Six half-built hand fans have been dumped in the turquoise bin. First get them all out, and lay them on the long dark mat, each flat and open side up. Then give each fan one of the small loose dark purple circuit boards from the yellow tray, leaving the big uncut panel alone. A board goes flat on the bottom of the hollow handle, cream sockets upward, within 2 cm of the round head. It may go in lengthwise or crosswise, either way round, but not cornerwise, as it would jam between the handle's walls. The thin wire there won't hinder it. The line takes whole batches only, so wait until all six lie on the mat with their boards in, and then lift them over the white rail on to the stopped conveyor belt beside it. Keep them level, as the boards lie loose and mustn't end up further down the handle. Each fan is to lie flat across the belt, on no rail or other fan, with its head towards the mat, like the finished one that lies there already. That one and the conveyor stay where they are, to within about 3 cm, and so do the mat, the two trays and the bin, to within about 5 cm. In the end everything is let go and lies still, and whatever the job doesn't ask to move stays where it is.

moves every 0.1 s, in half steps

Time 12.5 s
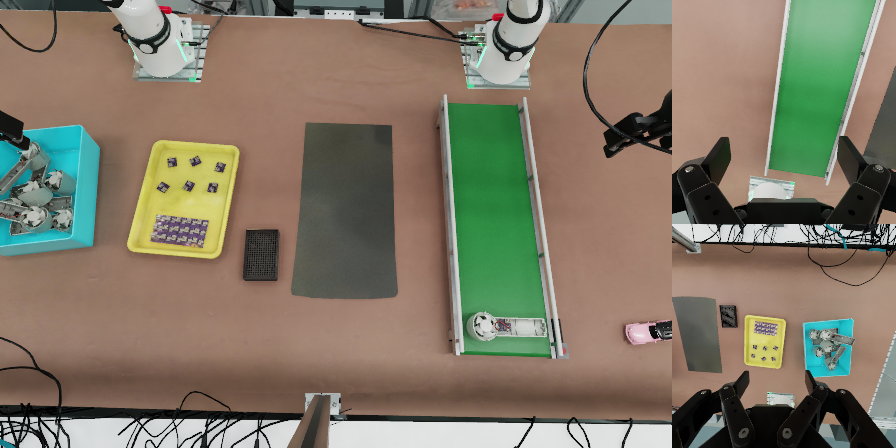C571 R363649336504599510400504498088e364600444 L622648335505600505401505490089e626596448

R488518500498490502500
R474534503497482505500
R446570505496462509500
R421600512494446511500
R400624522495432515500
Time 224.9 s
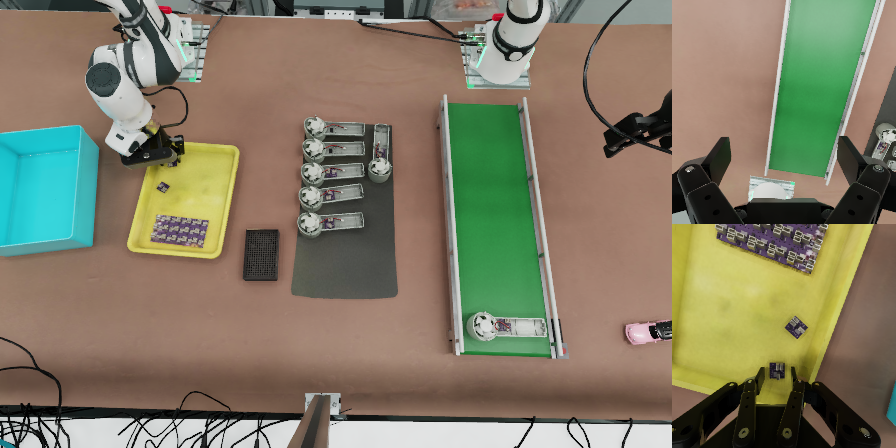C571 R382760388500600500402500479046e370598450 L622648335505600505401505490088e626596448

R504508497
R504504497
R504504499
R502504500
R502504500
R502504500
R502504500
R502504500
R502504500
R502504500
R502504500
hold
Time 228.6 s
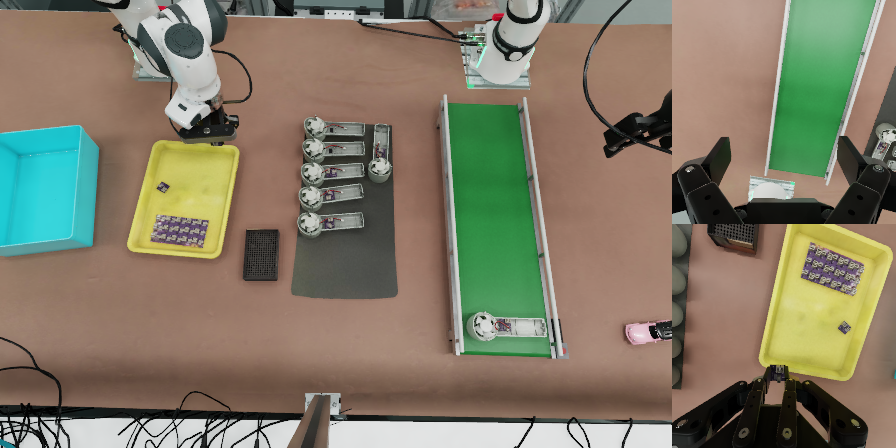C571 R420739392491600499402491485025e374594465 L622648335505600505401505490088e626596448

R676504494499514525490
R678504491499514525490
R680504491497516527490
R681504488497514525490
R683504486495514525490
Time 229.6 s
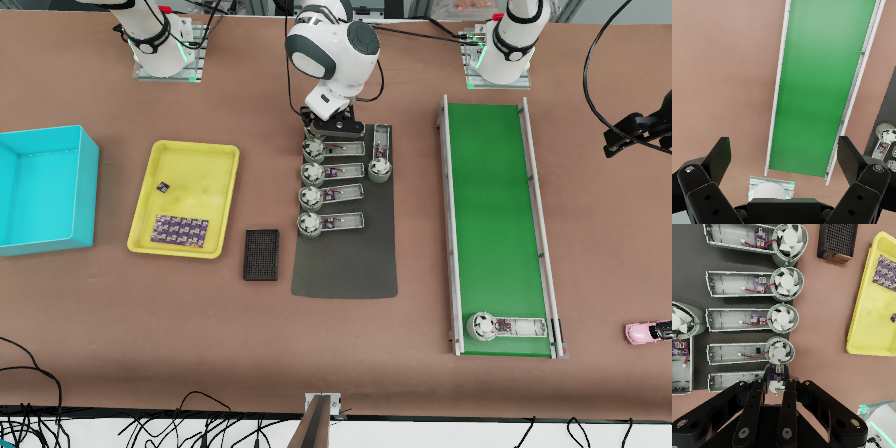C571 R491737398475597503403475494025e410618440 L622648335505600505401505490088e626596448

R588548472490506510490
R545554469490506510490
R514552469490506510490
R498532468487504509490
R492512469487504509490
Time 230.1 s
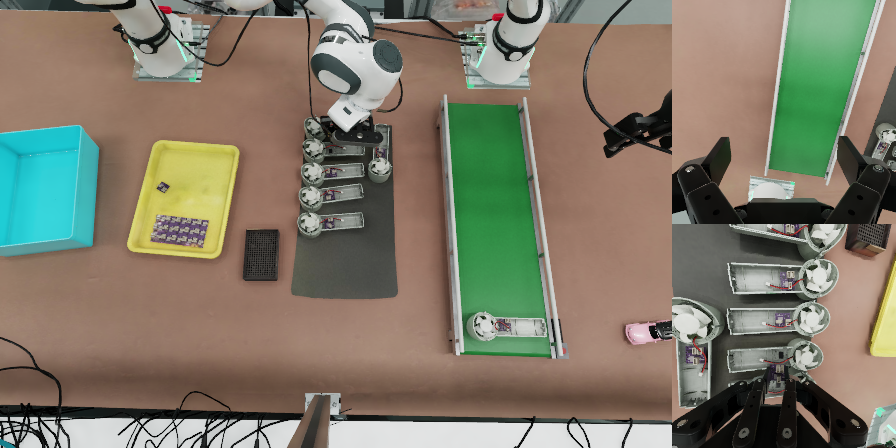C571 R500747398474596505404474494025e418629436 L622648335505600505401505490088e626596448

R494498471485504507490
R495492473485504507490
R495494474485504507490
R493496475485504507490
R491496475485504507490
R491496475485504507490
R491496475485502507490
R491496475485502507490
R491496477487502507490
R491496477487504507490
R491496477487504507490
R491496477487504507490
R491496477487504507490
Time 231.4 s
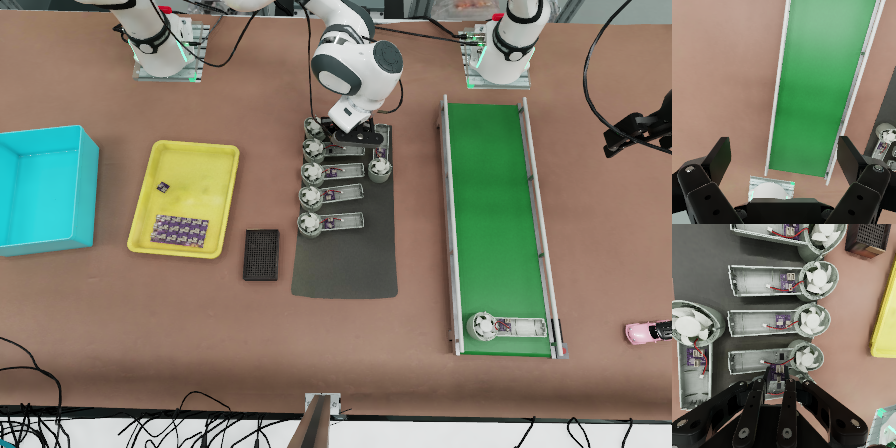C571 R500747397474596505404474494025e418629436 L622648335505600505401505490088e626596448

R491496477487504507490
R492496481489502506490
R493496487491500506490
R497498495495500505490
R497498496
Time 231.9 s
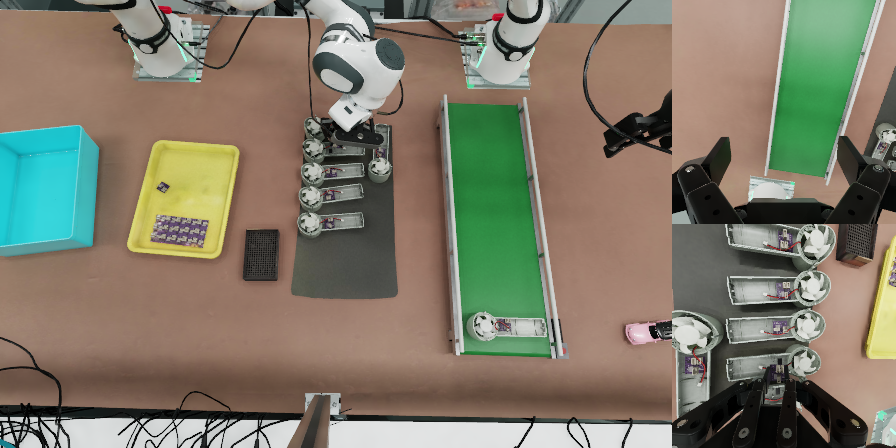C571 R499746395472596500404472497025e419629437 L622648335505600505401505490088e626596448

R497498496
R497500496
R495500497
R497502496
hold
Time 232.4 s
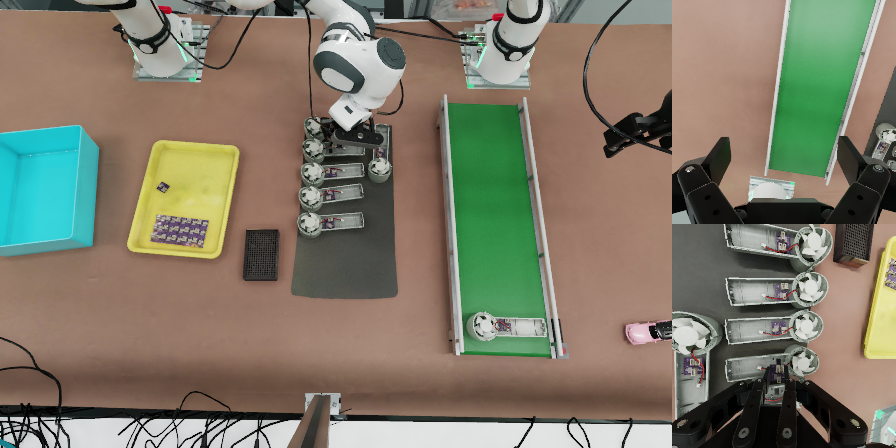C571 R499746394471596500404471497025e419629437 L622648335505600505401505490088e626596448

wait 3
R500510502
R500516502
R500520502
R500522502
R502522500
R504524499
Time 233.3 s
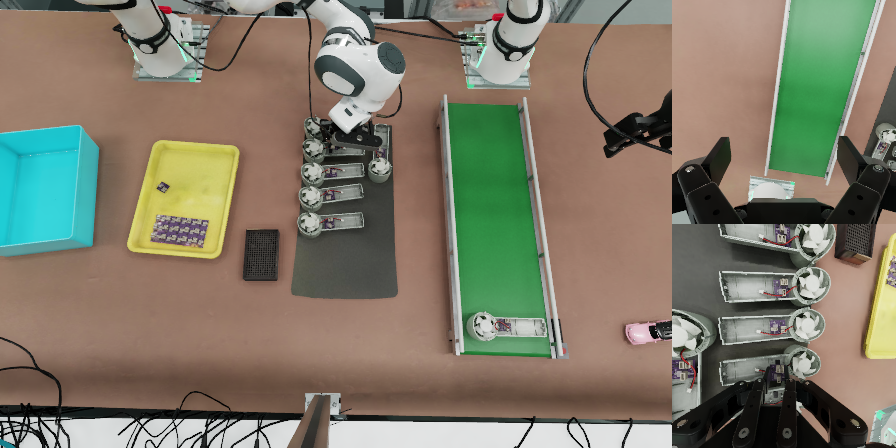C571 R498749395469595500405469497025e420631437 L622648335505600505401505490088e626596448

R504522499
R504522499
R504520497
R502520498
R500518498
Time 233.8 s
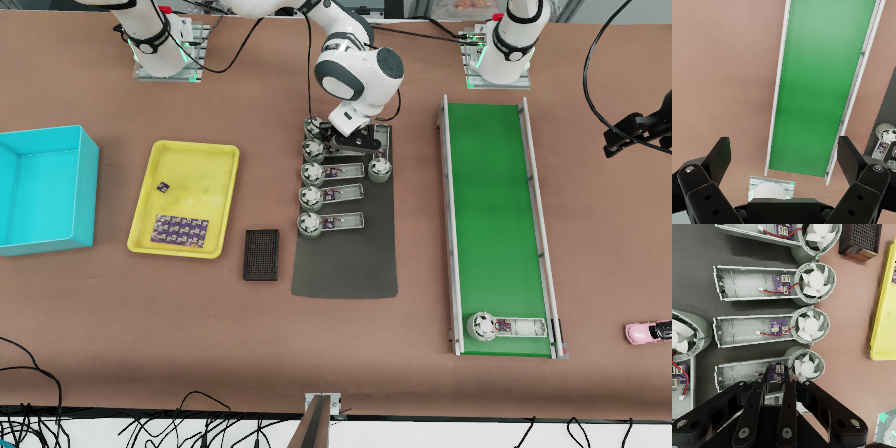C571 R497752395469595500405469497025e421632436 L622648335505600505401505490088e626596448

R498518500
R500514500
R500510502
R500506502
hold
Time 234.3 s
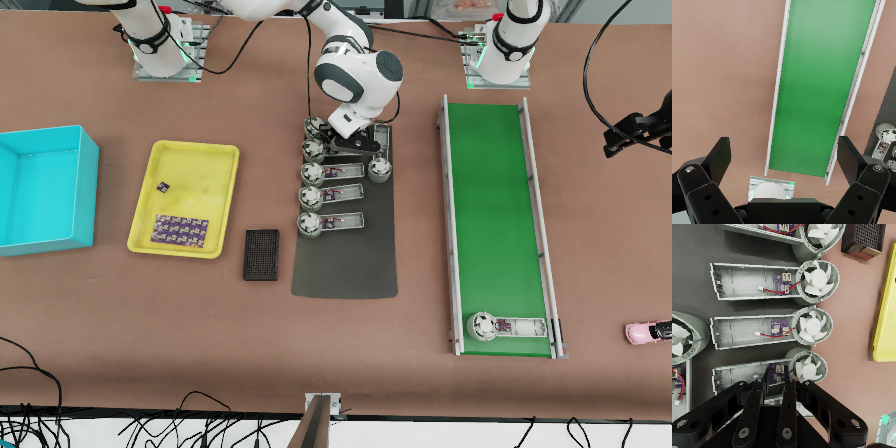C571 R497754395469595500405469497025e421633436 L622648335505600505401505490088e626596448

hold
hold
R498504502
R495502503
R492500502
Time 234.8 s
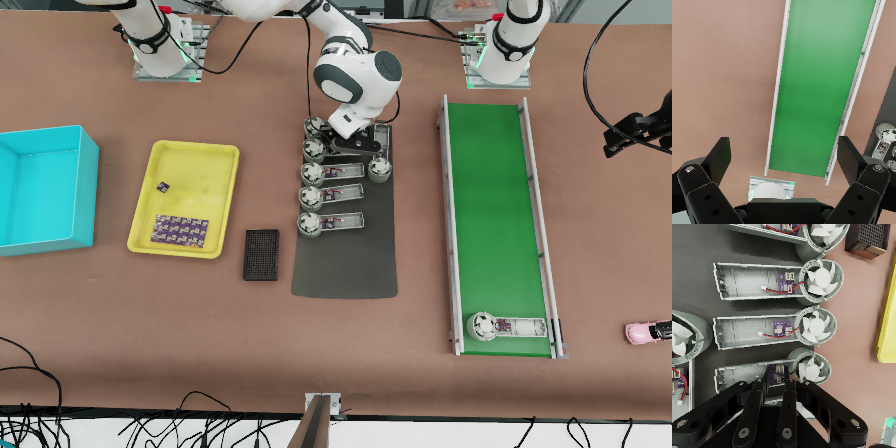C571 R498755395470595500405470497025e421633436 L622648335505600505401505490088e626596448

R492496502
R492496502
R494496501
R494496501
R494496501
R494496501
R492496502
R492496502
R492494502
R494494501
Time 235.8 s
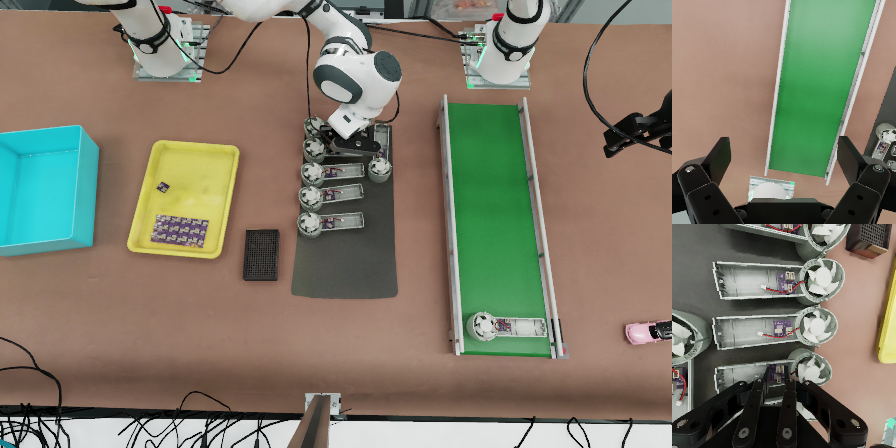C571 R498755395470596500404470497025e421633436 L622648335505600505401505490088e626596448

R494492501
R494492501
R494492501
R494492501
R494492501
R494494501
R494494501
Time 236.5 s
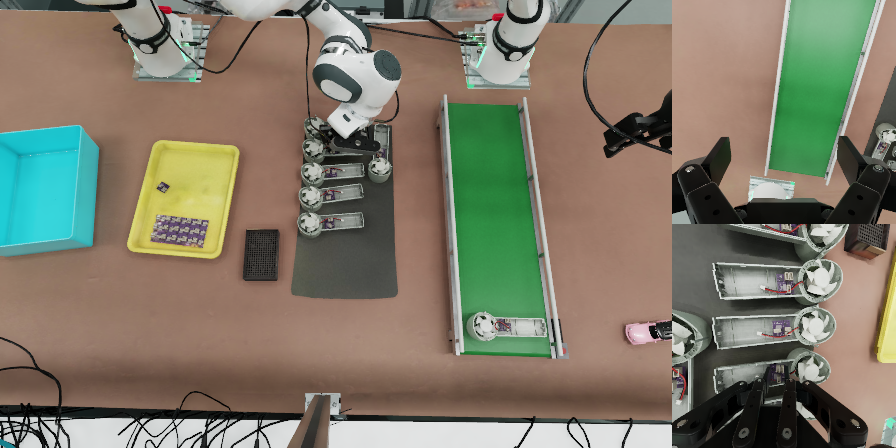C571 R498754395470596499405470497025e421632436 L622648335505600505401505490088e626596448

R496496501
hold
hold
hold
hold
R500500500500500500514
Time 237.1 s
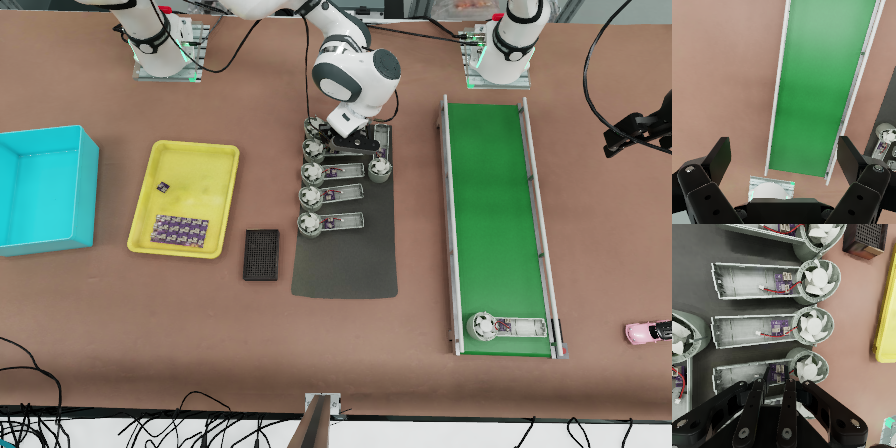C571 R497754395470595499405470497025e421632436 L622648335505600505401505490088e626596448

hold
hold
R500500500500500500495
R500500500500500500490
R500500500502500500491
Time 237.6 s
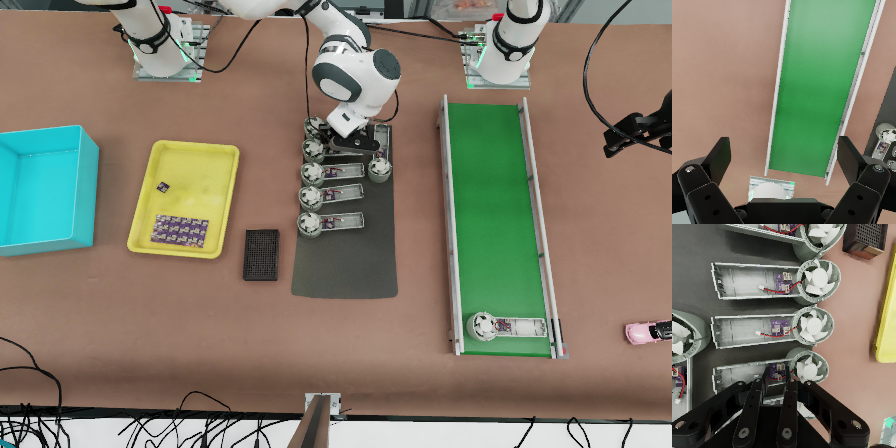C571 R497754395470595499405470497028e421632436 L622648335505600505401505490088e626596448

hold
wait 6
R500488502
R500474502
R501444504
R501418504
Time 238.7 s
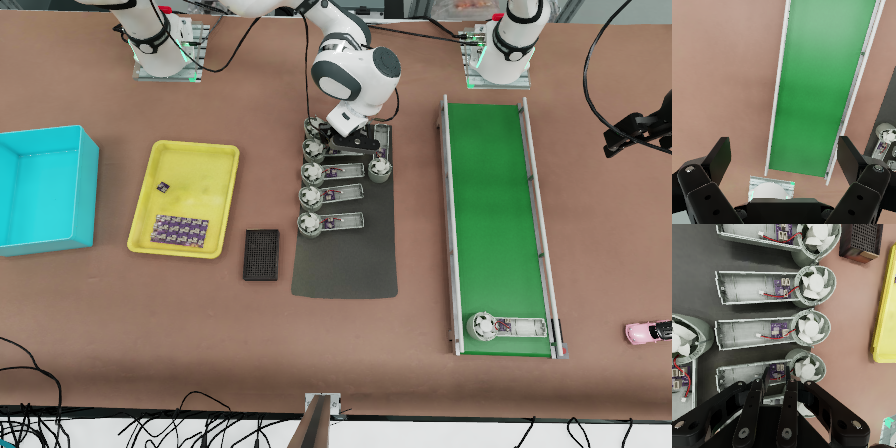C571 R498751394471596498404471498029e419630436 L622648335505600505401505490088e626596448

R463402499506490499500
R429396494509480496500
R381430487515468491500
R342462483518460488500
R321492481520456486500
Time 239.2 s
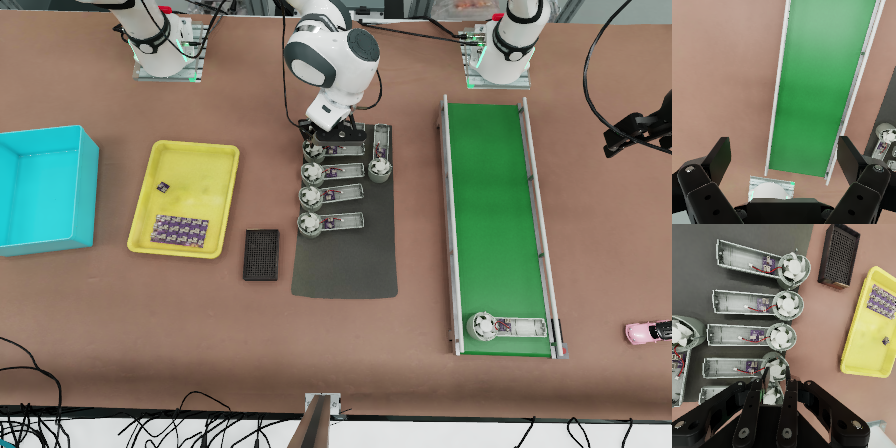C571 R487737388473596497405473485029e409618439 L622648335505600505401505490088e626596448

R313508482519454484500
R318510485517452484500
R326508486515452483500
R332502487513452483517
R336500484511452482517
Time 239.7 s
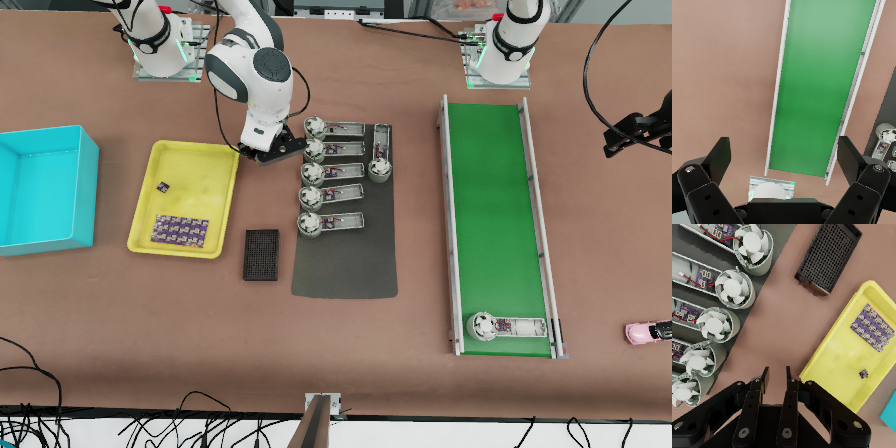C571 R449740380482598500414484452037e388604444 L622648335505600505401505490088e626596448

R339498479509450482515
R338498475509450482500
R339498471507450482500
R340500467504452481500
R342500466502452481500
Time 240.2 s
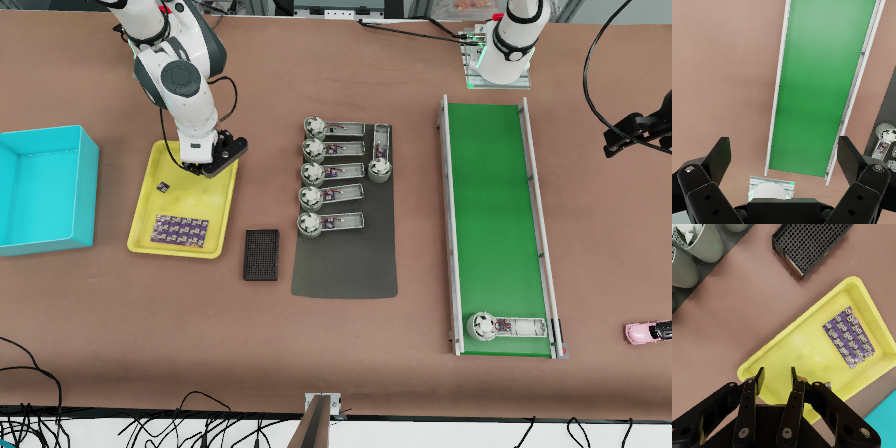C571 R416742374492600501432495427046e376598451 L622648335505600505401505490088e626596448

R342502466502454481500
R350508473501462485500
R357512478500470488500
R382516489498482492500
R403518495498490492500
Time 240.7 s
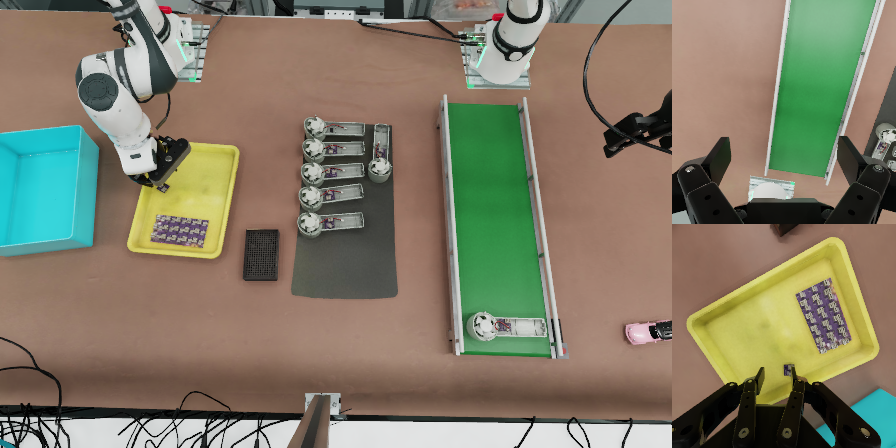C571 R386745370498600501447500415046e369597452 L622648335505600505401505490088e626596448

R434514499499494494500
R457510498499496494500
R483504495
R496500493
R504498491
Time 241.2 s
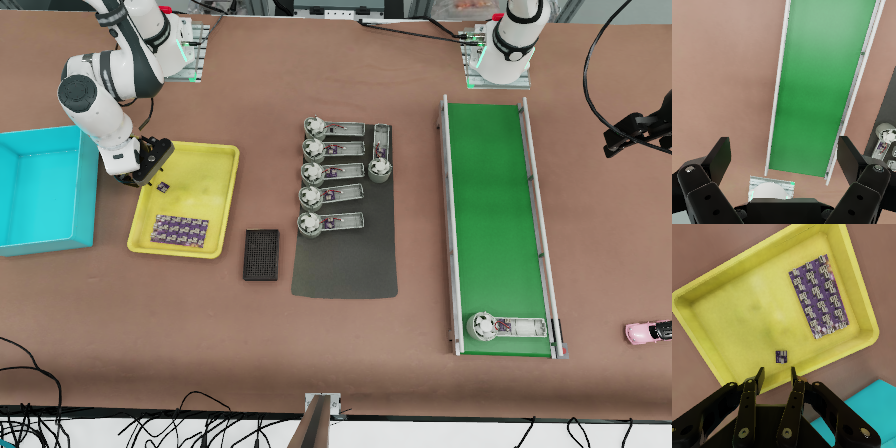C571 R378747371498600501448500414046e367597452 L622648335505600505401505490088e626596448

R506496491
R506496491
R506496491
R506496491
R506496491
R506496491
R504496491
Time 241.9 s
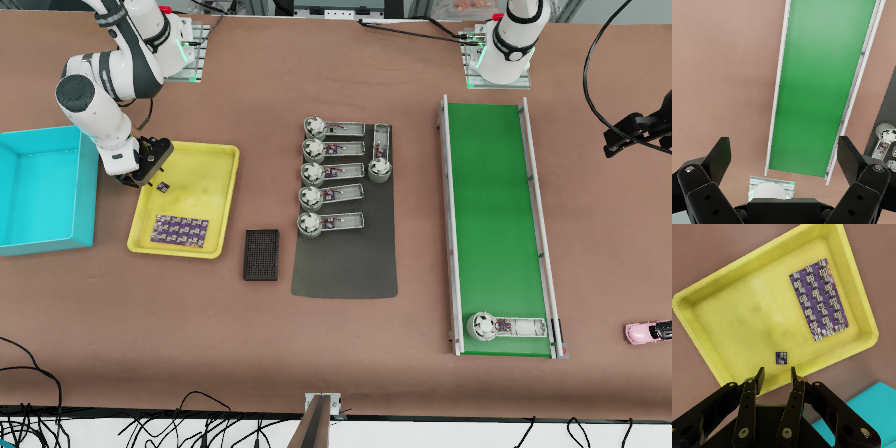C571 R378747370500600501449501414046e367597452 L622648335505600505401505490088e626596448

R503498493
R503498493
R501498494
R501498494
R501498494
R503498493
R503498493
R503498493
R503498495
R503498495
R503498495
R503498495
R503498495
R503498495
R501498496
hold
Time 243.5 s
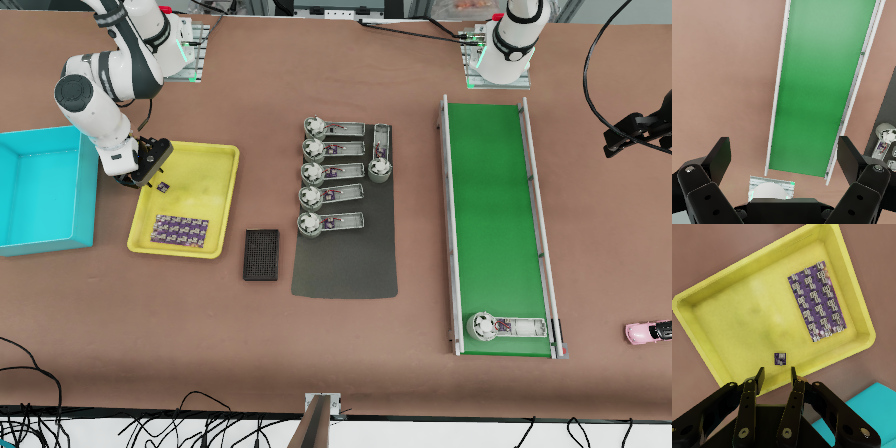C571 R378747369500600500449500414046e367597452 L622648335505600505401505490088e626596448

hold
hold
hold
R502502502
R502522502502496502500
R502544500502494502500
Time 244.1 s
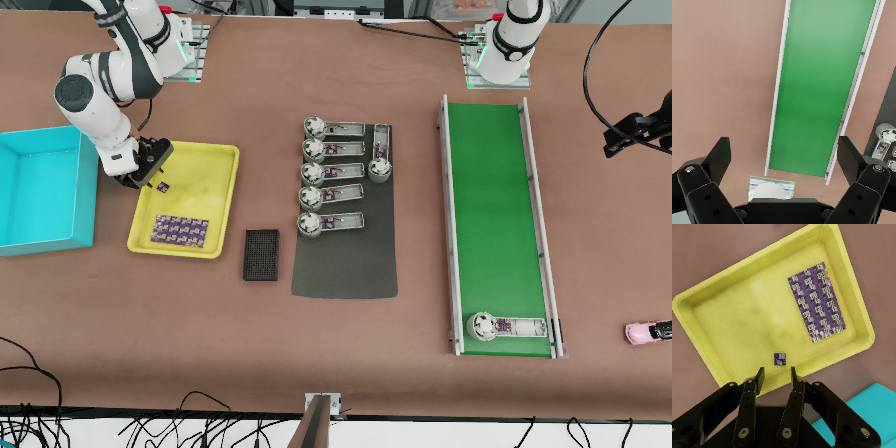C571 R379747369500600500450500414046e367597451 L622648335505600505401505490088e626596448

R500562498502490502500
R499580494500488502500
R496576493500490502500
R496564493500494502500
R496550491
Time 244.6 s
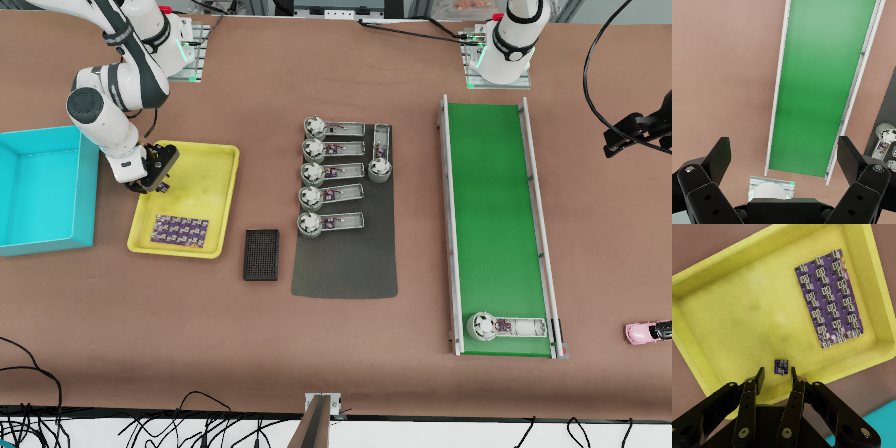C571 R379757370501600501453502412046e367600444 L622648335505600505401505490088e626596448

R496538489
R496526491
R496518493
R496514493
R496512493
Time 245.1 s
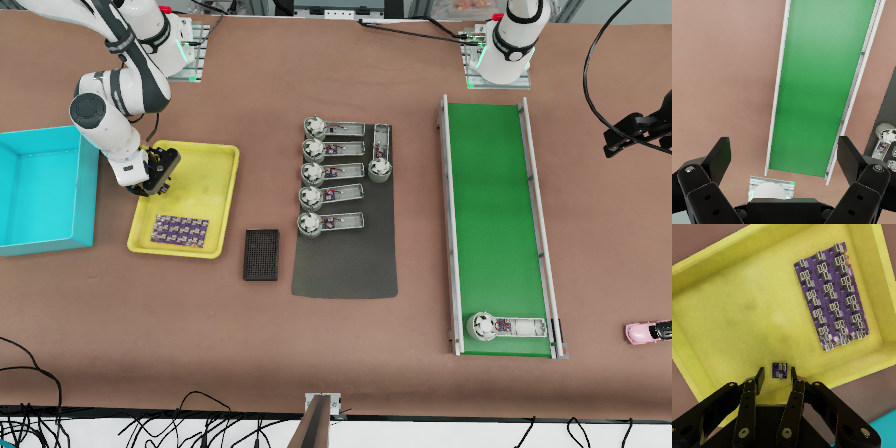C571 R379759369501600501452502412046e367602441 L622648335505600505401505490088e626596448

R497512495
R497512495
R497512495
R497512495
R497514495
R497514495
R497512496
R499512496
R499510496
R499510496
R499510496
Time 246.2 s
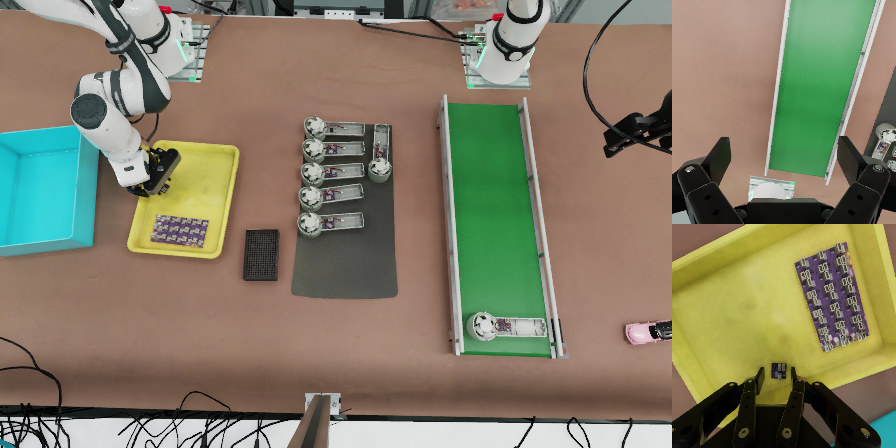C571 R379759369501600501454501411046e367602440 L622648335505600505401505490088e626596448

R499510496
R499508496
R500506498
R500504498
hold
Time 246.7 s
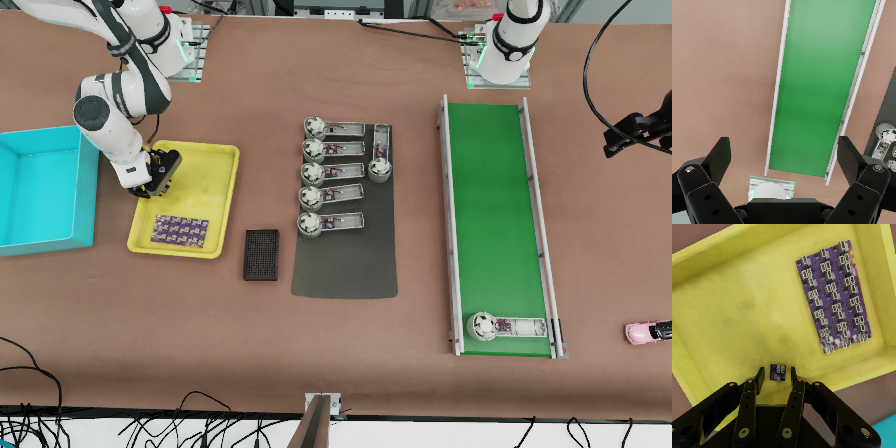C571 R379761369500600501455501411046e367603439 L622648335505600505401505490088e626596448

hold
hold
hold
R500498500500502500460
R500498500500500500460
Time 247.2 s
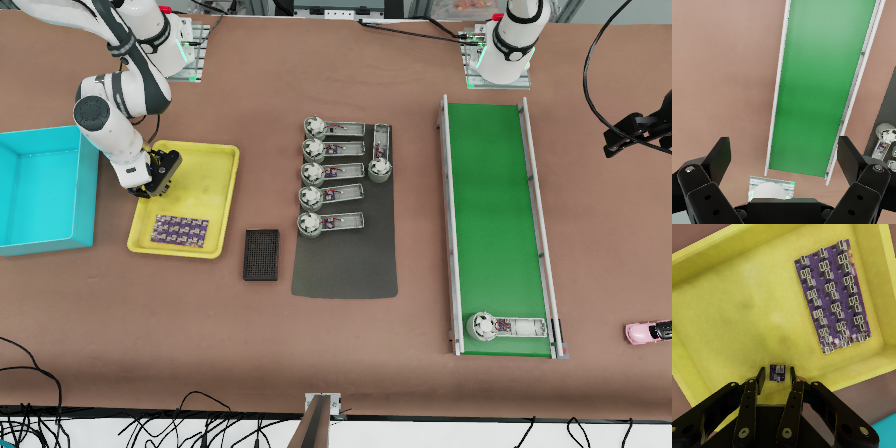C571 R379761369500600501454501411034e367603439 L622648335505600505401505490088e626596448

R500498500500500500460
R500498500500500500474
R500498500500500500475
R500498500500500500475
R500498502
R498498502
R498500502
hold
R498478502
R500456502
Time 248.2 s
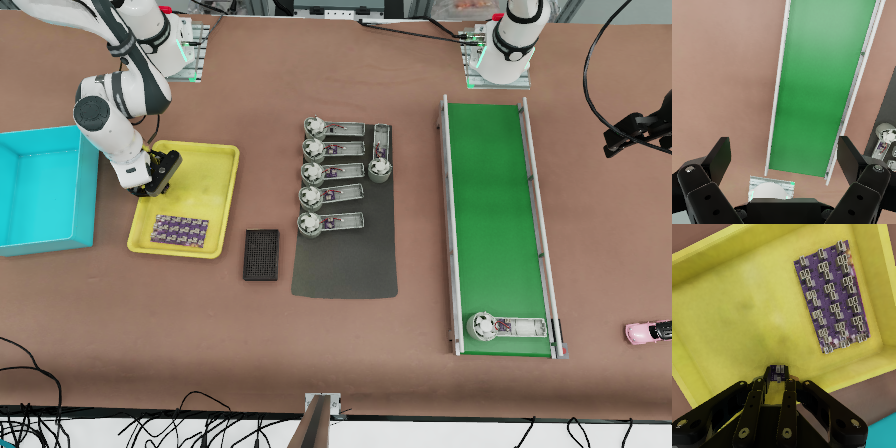C571 R379760368500600500454500411025e368602440 L622648335505600505401505490088e626596448

R514412507500506502490
R530372517501512504490
R581376539502528508490
R628394560500542510490
R663430580498552513490
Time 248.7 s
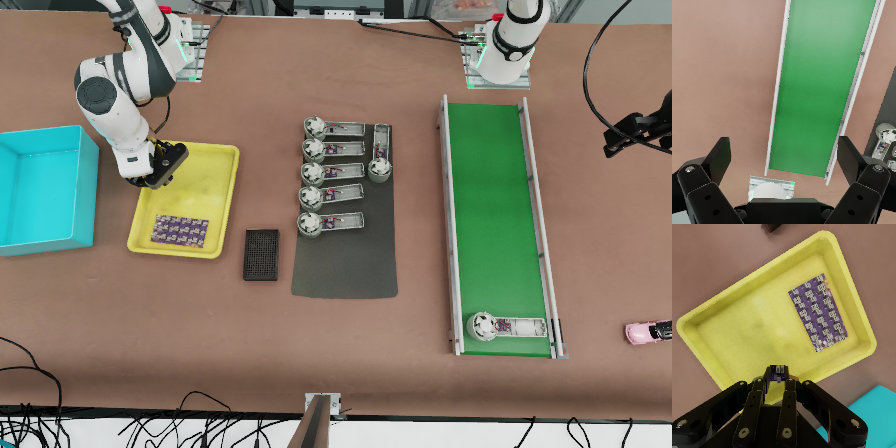C571 R390745369496600500441498419025e370598451 L622648335505600505401505490088e626596448

R673460590499556515490
R667480591497558517490
R658484585498560519490
R655482573496560519490
R660482564495560517490
